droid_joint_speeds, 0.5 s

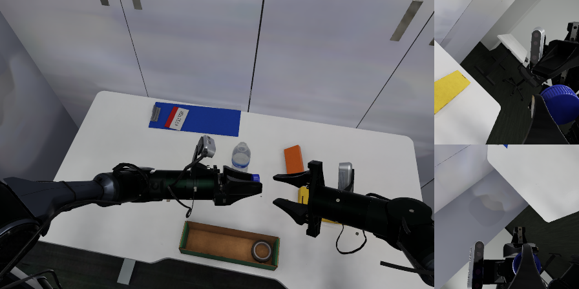R joints 8 79 -43 78 51 12, 285 -93 374, 31 82 -49, -66 -18 -73, 47. L joints -31 99 -45 59 -59 -76, 280 -37 384, 21 -97 -8, -68 -20 70, 30. Camera 17 -16 958, 51 10 -85, 19 -98 0

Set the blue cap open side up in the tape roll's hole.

[-0.03, 0.01, 0.00, 0.12, 0.17, 0.01, 0.54, 0.00, 0.00, 0.00, 0.00, 0.00, 0.00, 0.81]
